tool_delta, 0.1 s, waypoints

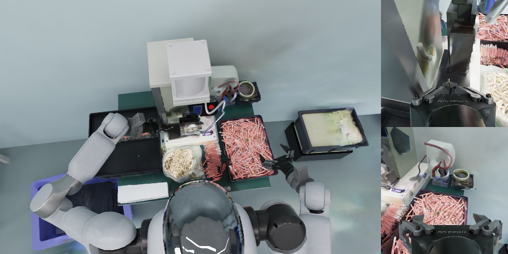R 322 1102 352, -29 56 78, 93 -3 37, 102. L -119 1166 479, 67 69 27, 33 5 -94, 2. Camera 1288, -2 92 38, 100 2 0

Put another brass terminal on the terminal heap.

L500525498501500500498
